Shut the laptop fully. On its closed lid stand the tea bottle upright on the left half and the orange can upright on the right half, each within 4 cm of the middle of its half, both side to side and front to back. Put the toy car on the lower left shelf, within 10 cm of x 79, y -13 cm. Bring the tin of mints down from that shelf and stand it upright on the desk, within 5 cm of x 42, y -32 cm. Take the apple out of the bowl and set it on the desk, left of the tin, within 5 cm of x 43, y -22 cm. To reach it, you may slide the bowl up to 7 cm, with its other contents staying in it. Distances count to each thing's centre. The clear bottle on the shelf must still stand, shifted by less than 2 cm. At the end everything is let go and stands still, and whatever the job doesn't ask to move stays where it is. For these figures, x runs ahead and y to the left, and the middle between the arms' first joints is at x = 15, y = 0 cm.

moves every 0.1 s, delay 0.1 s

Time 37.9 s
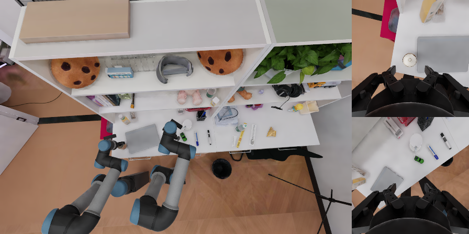C574 R492808301498600499582501443085 L377848287497599510596500528085

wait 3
L499510501
L498520502
L497534503
L496544503
L496545502
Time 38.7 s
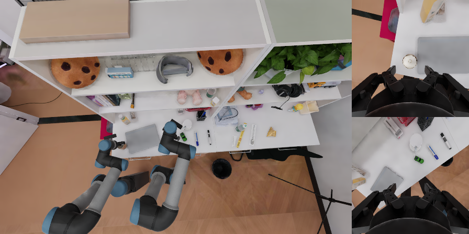C574 R492808301498600499582501443085 L376852288497599510596500528085

L497542501
L497538501
L498534500
L499532500
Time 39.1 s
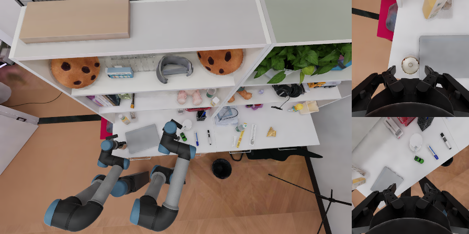C574 R492808301498600499582501443085 L375862289497599510596500528085

L499531500
L499529500
L499528500
L499521500
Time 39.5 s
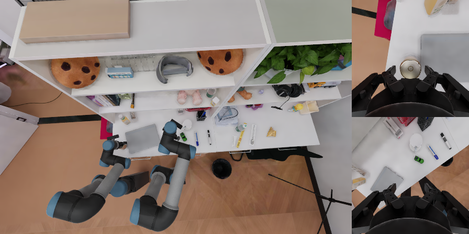C574 R492808301498600499582501443085 L375869290497599510596500528085

L500514499
L500508498500501499460
L500504498500501499460
L500502498500500499460
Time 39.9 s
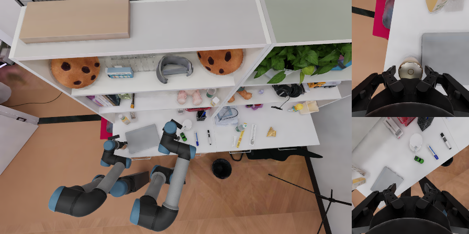C574 R492808301498600499582501443085 L375872290497599510596500528085

L500501498
L500501498500500500460
L500500498500500500460
L500488498500500500460
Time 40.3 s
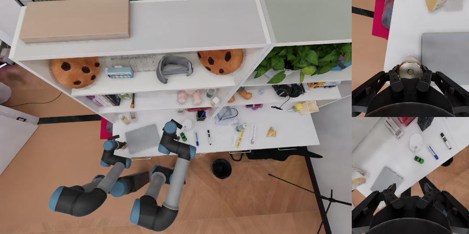C574 R492808301498600499582501443085 L375873290498599510596499527062

L500478498500500500460
L500472499500500500460
L500468500
L501475501
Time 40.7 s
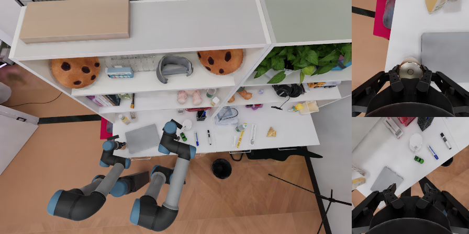C574 R492808301498600499582501443085 L375869289498599510596500527062

L501482502
L501488502
L501493502
L501495502
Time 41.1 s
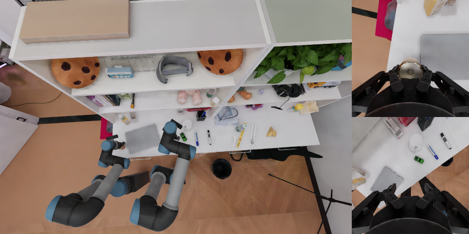C574 R492808301498600499582501443085 L375865289498599510596500527062

L501496502
L501497502
L501498502
hold
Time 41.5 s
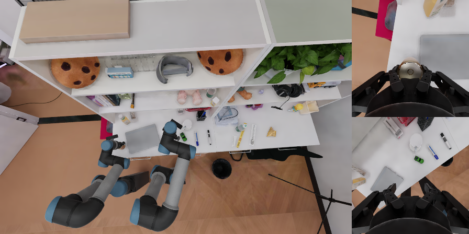C574 R492808301498600499582501443085 L375864289498599510596499527062

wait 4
L509497503
L519493507
L542487516
L561481524
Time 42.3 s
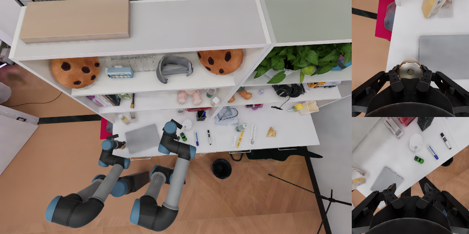C574 R492808301498600499582501443085 L377863290498599510596499527062

L579480530
L592479535
L600484537
L604489538
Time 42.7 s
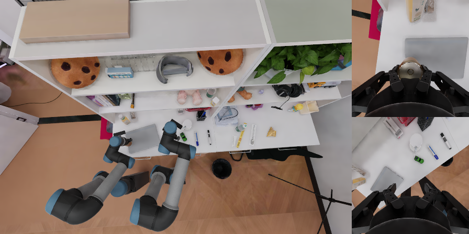C574 R492808301498600499582501443085 L394858297498599511596499527062

L605497538
L605504538
L595511534
L585516530
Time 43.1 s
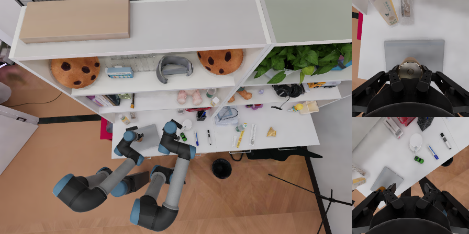C574 R492808301498600499582501443085 L419857306498599511596499527062

L564521523
L546524516
L529525510
L517525506
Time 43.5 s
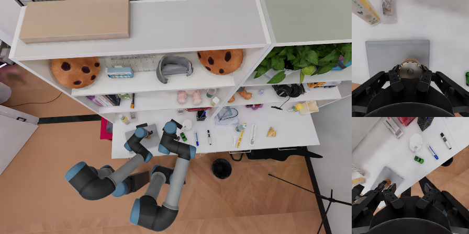C574 R492808301498600499582501443085 L435860312498599510596499527062

L509519503
L504513502
L501508501
L500505500
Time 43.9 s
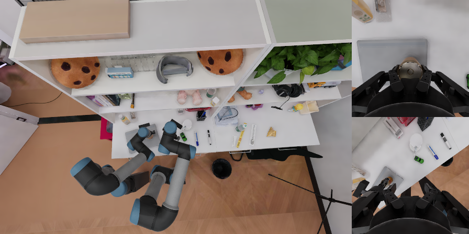C574 R492808301498600499582501443085 L439865314498599511596499527062

L499504499
L499503499
L499502499
L499502499
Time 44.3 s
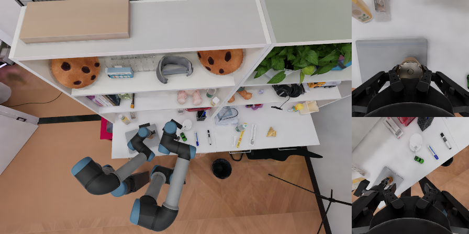C574 R492808301498600499582501443085 L439866314498599511596499527062

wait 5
L500500500
L500502500
L500502500
L500503500
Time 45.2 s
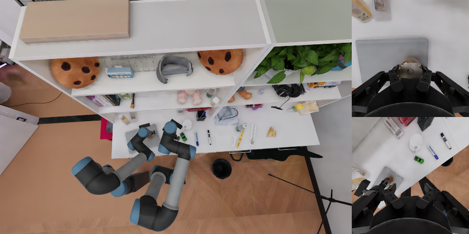C574 R492808301498600499582501443085 L439867314498599510596500527062

L500502500500500501523
L500501500500500501523
L500500500500500501523
L500500500499500500523
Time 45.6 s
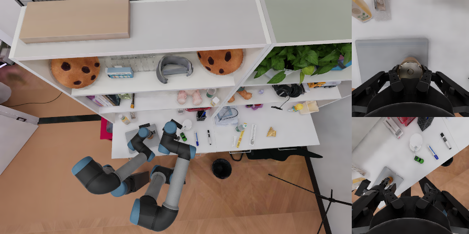C574 R492808301498600499582501443085 L439867314497599510596500527062

L501500500499500500523
L501500500500500500511
hold
hold
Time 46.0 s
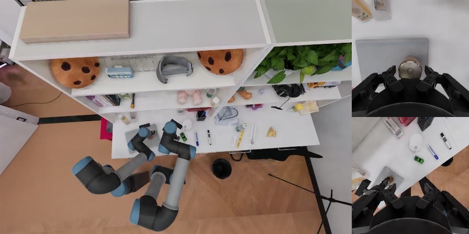C574 R492808301498600499582501443085 L439867313497599510596500527085

hold
L500489499
L500478498
L499461497501499500500
L499447497502499500500
L493447501508495502500
L486451506513492504500
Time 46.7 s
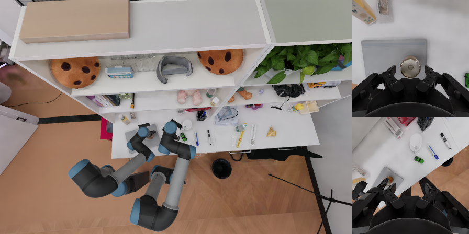C574 R492808301498600499582501443085 L439860313496599511596500528085

L474461514522487508500
L464469520529484511500
L454478524534481515500
L448485527537479517500
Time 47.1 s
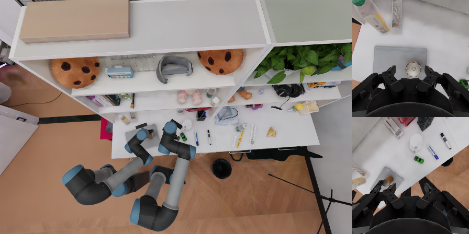C574 R492808301498600499582501443085 L434850316489596525593501537085

L443491529538478520500
L441495530538478522500
L439499530538478524500
L438502530537479526500
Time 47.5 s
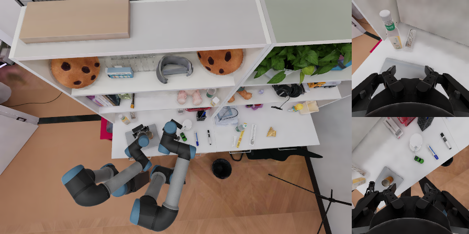C574 R492808301498600499582501443085 L420848323467581549584501554084

L442504527533481525500
L446505524529483524500
L457505518523487520500
L466505514517490516500
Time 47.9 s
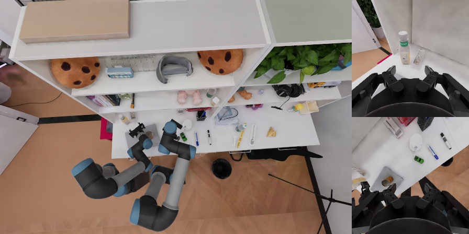C574 R492808301498600499582501443085 L408849329446559560575501566084

L477504509511493511500
L486503505507496507500
L492501502504498504500
L495500501
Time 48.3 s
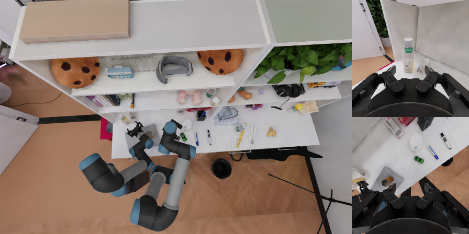C574 R492808301498600499582501443085 L400850333434542563569500572084

L497500500
L498500500
L498501500
hold
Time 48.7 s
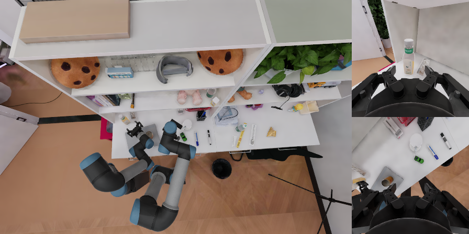C574 R492808301498600499582501443085 L400850333434540563569500573084

hold
hold
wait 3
L494503505
L488507510
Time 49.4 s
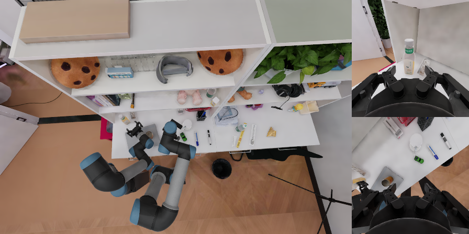C574 R492808301498600499582501443085 L399850333433540563569500573084

L477513518
L468519526
L464520528
L463520529
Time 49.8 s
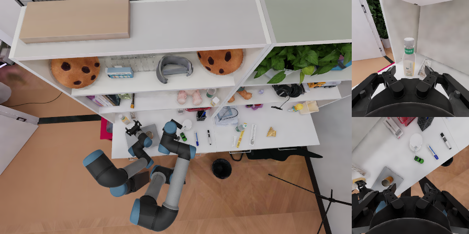C574 R492808301498600499582501443085 L396852336434540563569500573084

L468517526
L473515523
L477513520
L480512519
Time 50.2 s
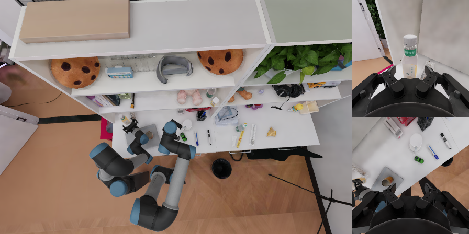C574 R492808301498600499582501443085 L387857343433540563569500573084

L481511518
L482511518
L483510517
L484510516
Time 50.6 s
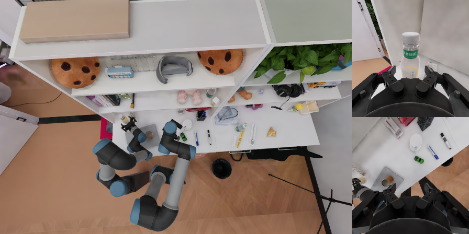C574 R492808301498600499582501443085 L382860347433540563569500573084

L489507512
L493505509
L497502505500499499460
L499501503500499499460
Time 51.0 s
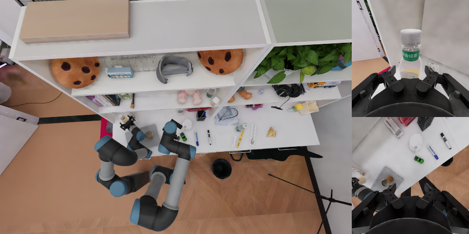C574 R492808301498600499582501443085 L379862350433540563569500573084

L501500501500499499460
hold
L502498501500500500460
L502498501500500500460
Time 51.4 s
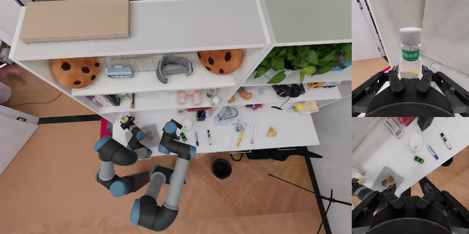C574 R492808301498600499582501443085 L378863350433541562568500573061

L502489501500500500460
L501480501500500500460
L501475501500500500460
L500472501
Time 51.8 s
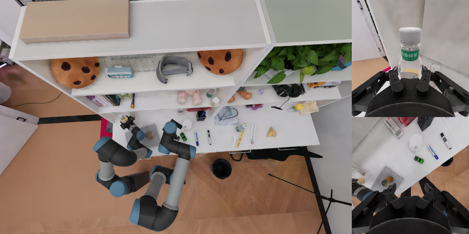C574 R492808301498600499582501443085 L378861351433541562568501573058

L500478501
L500485500
L500491500
L500495500
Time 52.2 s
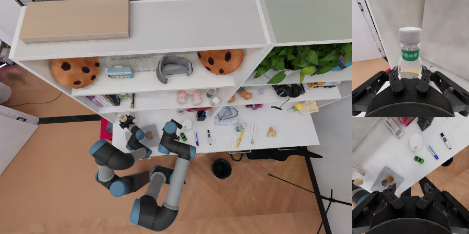C574 R492808301498600499582501443085 L379855351433541562568501573058

L500498500
hold
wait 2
L502496497501504500490
L505493494501508500490
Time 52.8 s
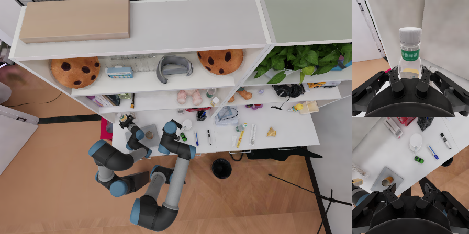C574 R492808301498600499582501443085 L379855351433541562568501573058

L511486486500519500490
L517480479500528500490
L522476472500536500490
L526474466500542500490
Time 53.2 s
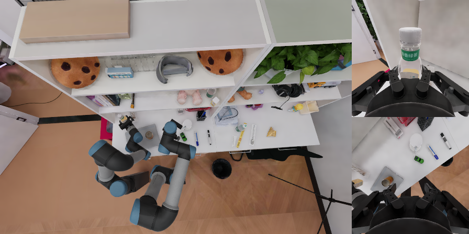C574 R492808301498600499582501443085 L380853349439541568575500567058

L528474462501546500490
L530476459501548500490
L530480456501549500490
L530483454502549501490
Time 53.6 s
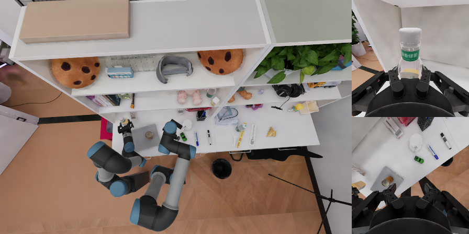C574 R492808301498600499582501443085 L387847340471542586595500532058

L529489452502549501490
L529493450502549501490
L528500448502549500490
L527505446501549500490
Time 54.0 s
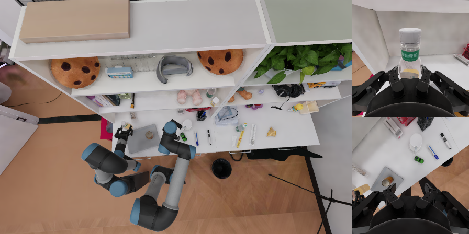C574 R492808301498600499582501443085 L394844329508542591600500492058

L526512446501547500490
L524516446501546500490
L520520451501540500490
L517522456500535500490
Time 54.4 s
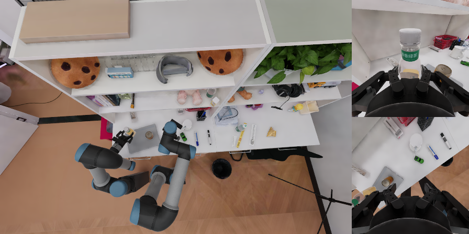C574 R492808301498600499582501443085 L400845318538541583591500458058

L512524467500526499490
L509525477500519499490
L505525485500512499490
L503525491500507500490
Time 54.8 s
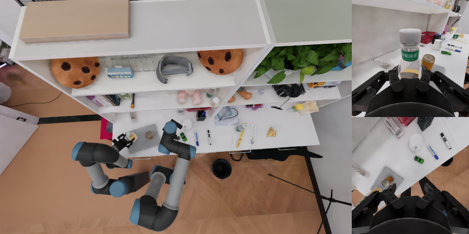C574 R492808301498600499582501443085 L404851308561541568575500434058

L502519495500504500490
L501514497
L500508499
L500505499
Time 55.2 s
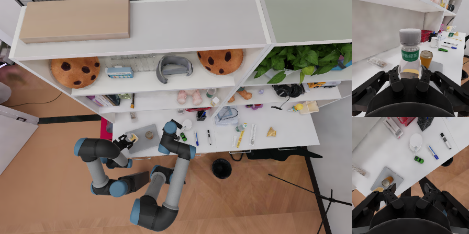C574 R492808301498600499582501443085 L404856307564541565572500430058

L500503500
L500502500
hold
hold
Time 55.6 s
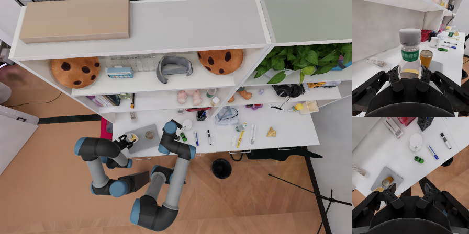C574 R492808301498600499582501443085 L404857307564541565571500430058

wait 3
L500501500
L500502500
L500502499500499500527
L499501499500499500527
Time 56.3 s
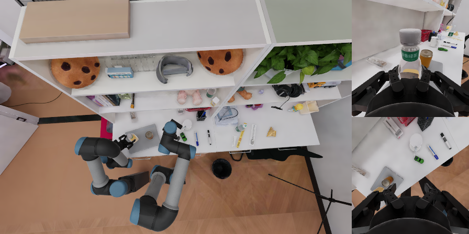C574 R492808301498600499582501443085 L404857307564541565571500430058

L499500499500500500527
L500500499500500500527
L495497494500500500527
L490494489500500500514
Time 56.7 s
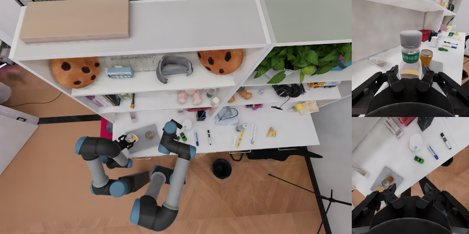C574 R492808301498600499582501443085 L404857306564541565572500430077

L480487479
L471481469
L467478465
L466477463
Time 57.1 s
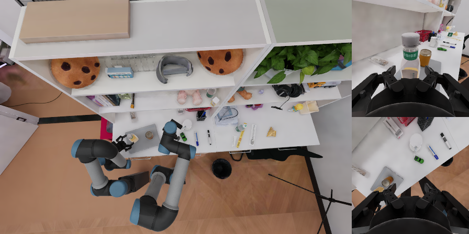C574 R492808301498600499582501443085 L400855302564541566572500430085

L471481468
L476484474
L484489482
L491493488
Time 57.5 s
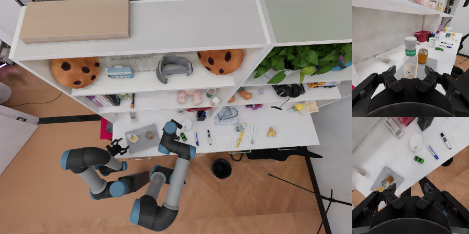C574 R492808301498600499582501443085 L392850295564541566572500430085

L495496493
L498498496
L499499498
hold
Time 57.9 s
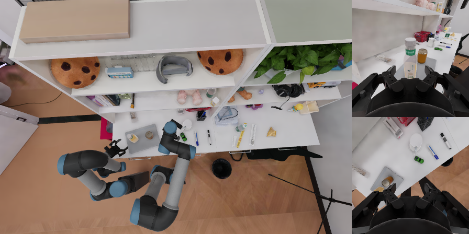C574 R492808301498600499582501443085 L391849293564541566572500430085

hold
hold
hold
hold
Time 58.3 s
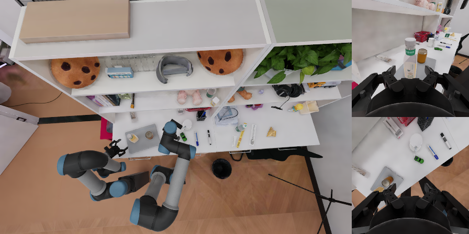C574 R492808301498600499582501443085 L391849293564541565572500430085

hold
R507507499502496499481
R514514499503492498481
R528529498507482496481
R540543497510474494490
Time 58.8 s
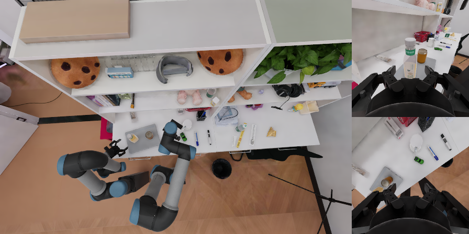C574 R494809301499600501584501446081 L391849293564541565572500430085

R549556496515467493490
R553566496518462493500
R553572496521460493500
R550576497523458494500
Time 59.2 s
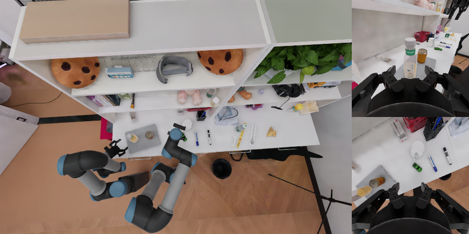C574 R503819301502600510593502464066 L391849293564541566572500430085

R546578498524458496500
R542579499525458498500
R538579501526459500500
R534579502527460502500
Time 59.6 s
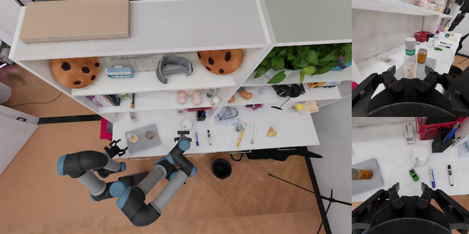C574 R516840300497595530600502504066 L391849293564541566572500430085

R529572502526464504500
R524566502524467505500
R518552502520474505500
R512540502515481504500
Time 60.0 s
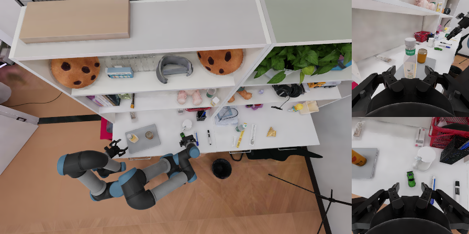C574 R523856300484588544595502532066 L391849293564541565572500430085

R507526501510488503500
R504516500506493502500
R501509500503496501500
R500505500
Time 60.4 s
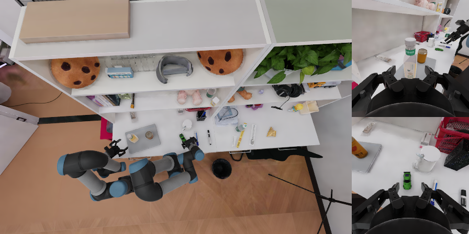C574 R526865301473582551589500546066 L391849293564541566572500430085

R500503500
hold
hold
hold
